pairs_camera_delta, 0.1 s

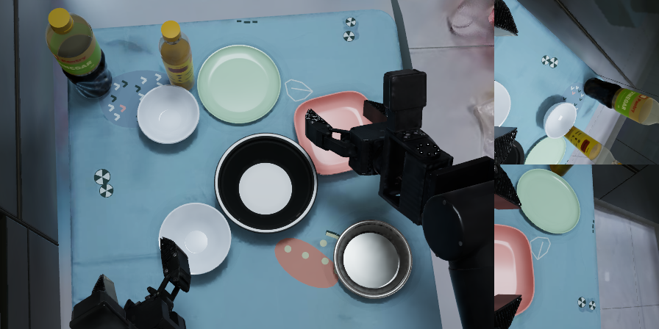R 134 -82 1122, -35 -44 83, 94 -17 31, 60. L -151 126 1002, -22 -58 78, 84 -52 -16, 62. Camera 1158, 0 -25 -97

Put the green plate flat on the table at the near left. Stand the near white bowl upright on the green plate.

R: position x=-19 y=-18 z=+14 rotation rx=-1.7 ry=-2.2 rz=+0.0 grip=-15 | L: position x=+14 y=+11 z=+15 rotation rx=+0.5 ry=+2.3 rz=-6.0 grip=-10
